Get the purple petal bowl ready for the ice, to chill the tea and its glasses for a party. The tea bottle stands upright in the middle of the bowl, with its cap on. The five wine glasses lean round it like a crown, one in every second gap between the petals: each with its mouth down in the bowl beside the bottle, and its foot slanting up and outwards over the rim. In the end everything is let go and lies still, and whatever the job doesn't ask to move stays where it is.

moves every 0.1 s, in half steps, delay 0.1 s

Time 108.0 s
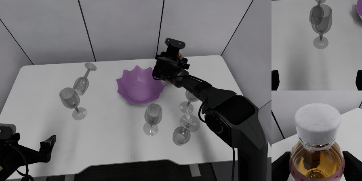C555 R549635386539552576589497455064 L431622291504568573600502492100

R468358478514492499490 L518546658486506499500
R446370470512486499490 L521546648492504501500
R413396459510482501490 L521540622496504502500
R389418454510478505490 L519532602
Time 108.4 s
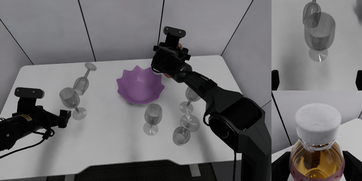C555 R543621384536551578591497459064 L433632316507577564599500489100

R375444451510476505490 L511516563
R369464452510476505490 L507504535
R383482457512480503490 L505496516
R399494462512484503490 L505496510
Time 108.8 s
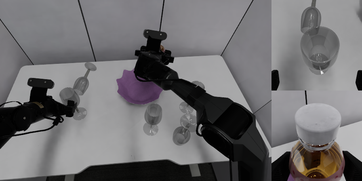C555 R522620376525552582596498472064 L434635325507577563599501488100

R428510473512488503490 L505496508
R451522482512492501490 L505496508
R475526492512496503490 L503496508
R488524499512498503490 L502498504
